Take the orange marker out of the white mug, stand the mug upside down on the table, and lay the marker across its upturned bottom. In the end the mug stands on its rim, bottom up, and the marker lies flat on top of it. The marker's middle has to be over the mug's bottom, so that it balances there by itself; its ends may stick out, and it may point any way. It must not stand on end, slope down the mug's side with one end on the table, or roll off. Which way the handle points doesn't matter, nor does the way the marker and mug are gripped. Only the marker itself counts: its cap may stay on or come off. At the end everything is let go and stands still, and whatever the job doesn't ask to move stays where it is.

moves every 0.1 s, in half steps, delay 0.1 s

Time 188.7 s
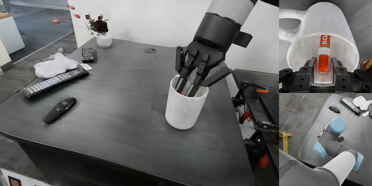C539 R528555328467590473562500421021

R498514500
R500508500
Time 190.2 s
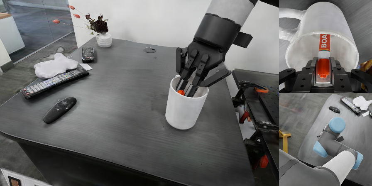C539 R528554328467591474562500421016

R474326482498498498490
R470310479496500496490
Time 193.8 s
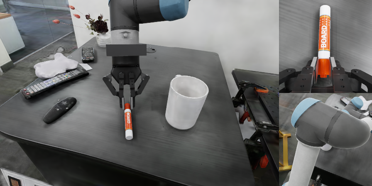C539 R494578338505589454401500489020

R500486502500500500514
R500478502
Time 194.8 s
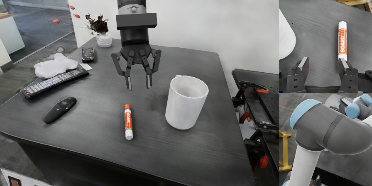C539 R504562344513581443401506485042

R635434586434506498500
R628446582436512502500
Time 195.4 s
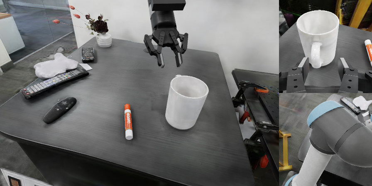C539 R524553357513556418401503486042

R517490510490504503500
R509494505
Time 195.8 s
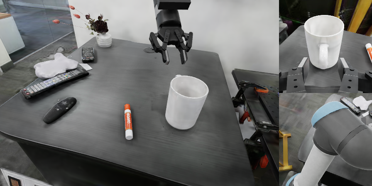C539 R528551360510550414401501489042

hold
hold
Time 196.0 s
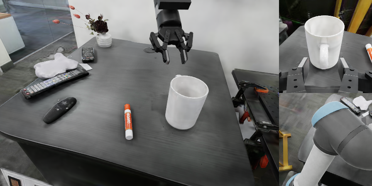C539 R528551360510550414401500489042

hold
hold
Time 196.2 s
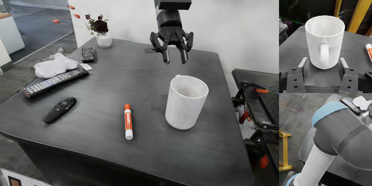C539 R528551360509549414401500489042

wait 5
R499508494496500498500
R499518490490498499500
R502542476474498496500
R503564466459496496500
R504586453447498493500
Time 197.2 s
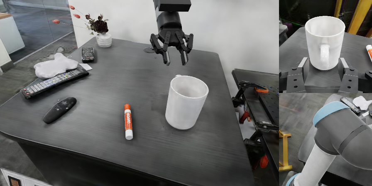C539 R529553359510546412401500489042

R505602443439500494500
R505598441443502493500
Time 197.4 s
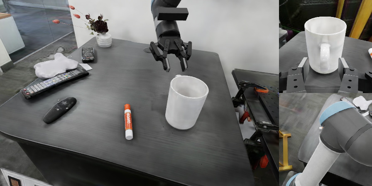C539 R529556357511540409401500488042

R505592441447502493500
R503574449461502496500
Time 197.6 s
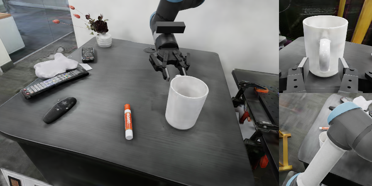C539 R529563353511525404401500489042

R504558455472502497500
R503540466482502498500
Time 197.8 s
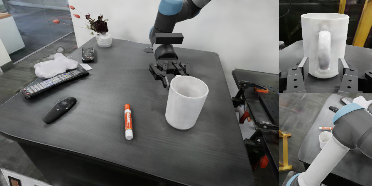C539 R529568350511516402401500489042

R502528474488500497500
R502520482492500497500
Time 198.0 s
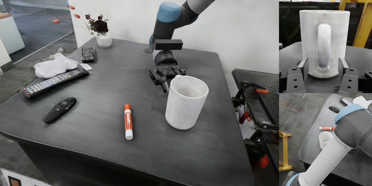C539 R529570348510512401401500489042

R503514488494500499500
R501510494496500498460
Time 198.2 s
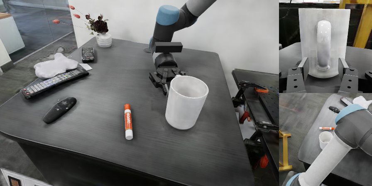C539 R530571347510511401401500490042

R502506496498500498460
R502506498498500498460
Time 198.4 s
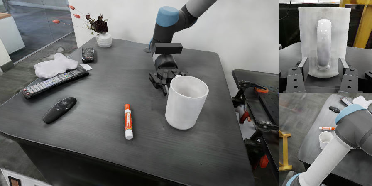C539 R530571346510510401401500490042

R500504498
R500504498498500498472
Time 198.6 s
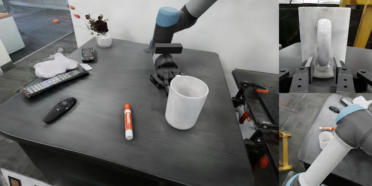C539 R530571346510510401401500490028

R500504498498500500485
R500504498500500500484
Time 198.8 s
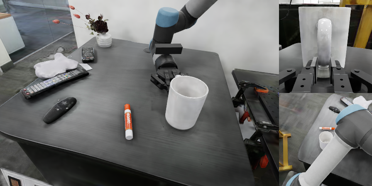C539 R530572346510509401401500490016

R500504498500500500484
hold
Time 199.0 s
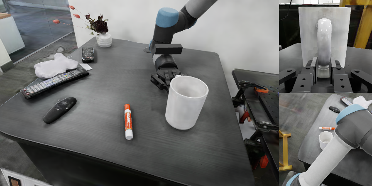C539 R530572346510509401401500490016

hold
R500498500500500502490
R500492500
R500480498498498518490
R500466498495496533490
R500454500492494567490
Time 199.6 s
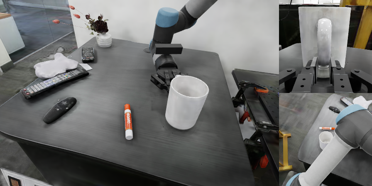C539 R530571346510509401401498490016

R500444500489492595490
R498442500486490628490
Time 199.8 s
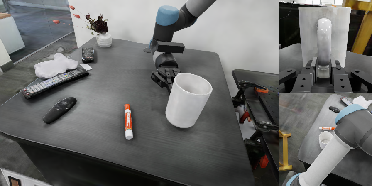C539 R530569346510508401401487489016

R498440500484488650490
R498440500481488666490
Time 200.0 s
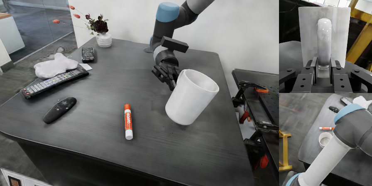C539 R530566346510508401408464488016

R498442500480486675490
R498442500479486681490
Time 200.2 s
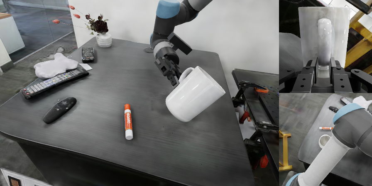C539 R530564346510507401420442487016

R498442500479486685490
R498444500479488687490
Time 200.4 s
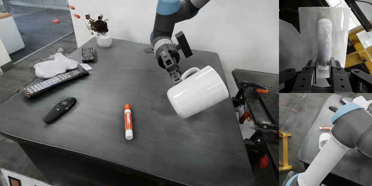C539 R530560346510507401452413489016

R498448500478488691490
R500456500478488695490
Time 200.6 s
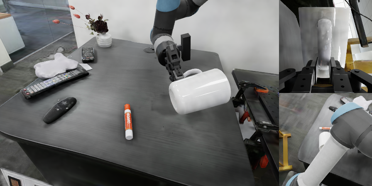C539 R530557346511506401484402492016

R498462500476488699490
R498474500477488703490
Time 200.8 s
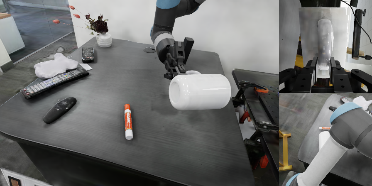C539 R530555346511506401519402497016

R498484502475488707490
R498496502476490699490
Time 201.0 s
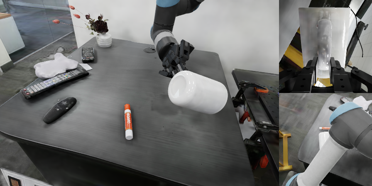C539 R530554346511505401544410500016

R498506500478490691490
R500512500481492662490
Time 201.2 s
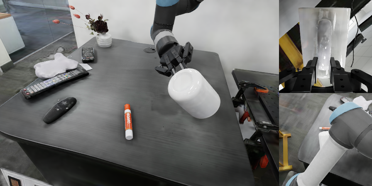C539 R530553346511505401577437505016

R500516500484494634490
R500514500489496595490
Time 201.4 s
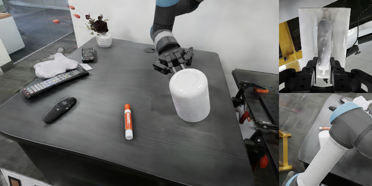C539 R530554346511504401594467509016

R500510500493498559490
R500506500497498530490
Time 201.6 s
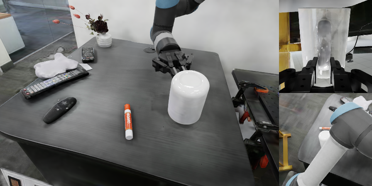C539 R530554346511504401599486510016

R500502500497500514490
R500502500499500506490
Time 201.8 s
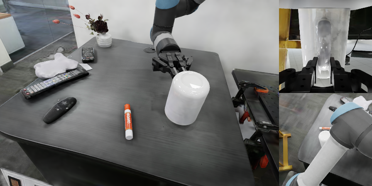C539 R530555346511504401599498511016

hold
hold
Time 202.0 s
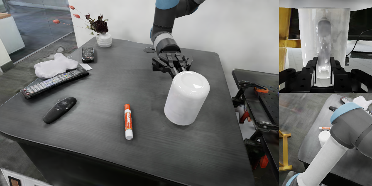C539 R530555346511504401599500511016

hold
hold
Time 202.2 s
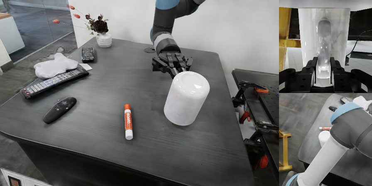C539 R530555346511504401599500511016

hold
R500502500
R500506502500498498490
R500514504
R501520506
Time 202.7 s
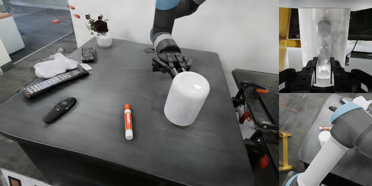C539 R530555346511504401599500511016

R499526508
R499530512
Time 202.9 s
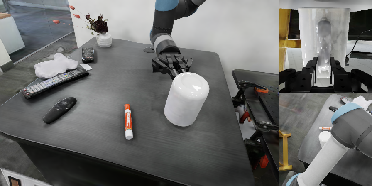C539 R530557346511504401599499511016

R497530514
R498528516
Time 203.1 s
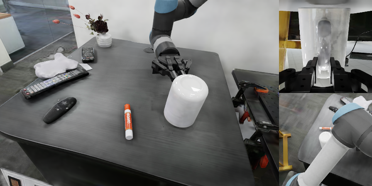C539 R530558346511504401599499511016

R497522514
R499518512
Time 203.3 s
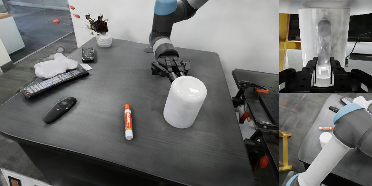C539 R530560347511503401599499511016

R499512510
R499508508
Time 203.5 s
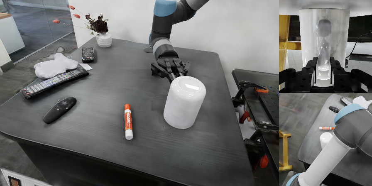C539 R529561348511503401599499511016

R499506506
R500504504
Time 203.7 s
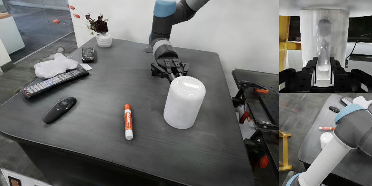C539 R529561348511503401599499511016

R500502504
hold
hold
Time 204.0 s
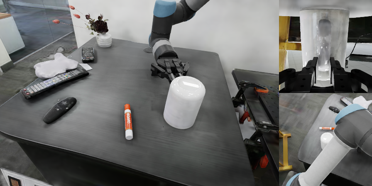C539 R529561348511503401599499511016

hold
hold
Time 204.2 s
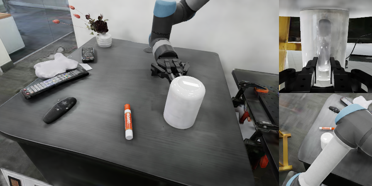C539 R529562348512504401599499512016

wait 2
R500500500500502500527
R498500500500502500527
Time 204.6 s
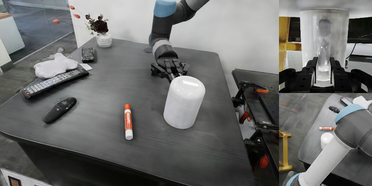C539 R529562349512504401599499512016

R498500500500502500527
R498500502500502500527
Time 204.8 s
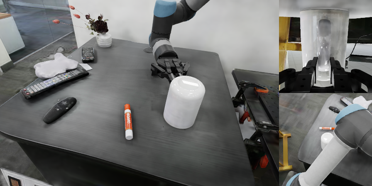C539 R529562349511504401599499511016

R499492508504500500518
R499484516508498499500
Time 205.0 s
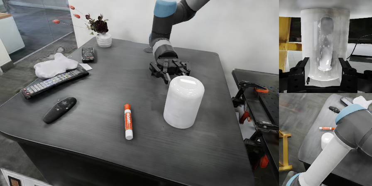C539 R529562349511504401599500511041

R495468529520492496500
R490454541530486495500
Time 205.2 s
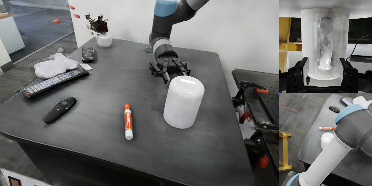C539 R529561350511505401599499511043

R477444534548474494500
R464440525564464492500
